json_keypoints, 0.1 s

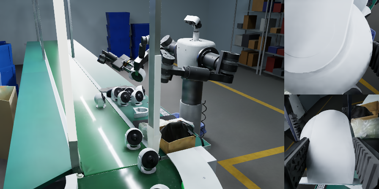R 444 -173 367, -56 75 -36, 81 40 -42, 44. L 397 -126 360, -6 -46 -88, -72 -59 36, 78. Camera 1034 1676 866, -32 -88 -34, -94 34 0
{"right": {"points": [510.8, -263.0, 410.2, 418.0, -186.0, 380.5, 470.0, -160.1, 353.8]}, "left": {"points": [404.5, -70.0, 465.6, 361.9, -154.9, 377.3, 432.4, -96.5, 341.8]}}

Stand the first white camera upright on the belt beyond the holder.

{"right": {"points": [510.6, -263.3, 409.6, 403.2, -193.5, 387.5, 484.4, -152.6, 346.7]}, "left": {"points": [404.9, -70.0, 465.6, 376.6, -142.4, 369.9, 417.9, -109.0, 349.3]}}
